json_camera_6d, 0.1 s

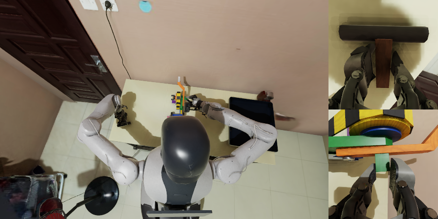R 178 -87 1170, -65 -39 66, 7 -89 -45, 21. L -342 85 1256, 8 58 81, -97 24 -8, 23. Camera 1227, -1 -34 -94
{"right": {"position": [0.178, -0.087, 1.170], "rotation": [-0.759, 0.245, -0.604, 0.075, -0.888, -0.454], "gripper": 0.021}, "left": {"position": [-0.342, 0.085, 1.256], "rotation": [0.239, 0.777, -0.582, -0.968, 0.237, -0.080], "gripper": 0.023}}

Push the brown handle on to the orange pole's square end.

{"right": {"position": [0.178, -0.087, 1.170], "rotation": [-0.759, 0.245, -0.604, 0.075, -0.888, -0.454], "gripper": 0.000}, "left": {"position": [-0.344, 0.085, 1.254], "rotation": [0.246, 0.776, -0.580, -0.966, 0.245, -0.082], "gripper": 0.000}}
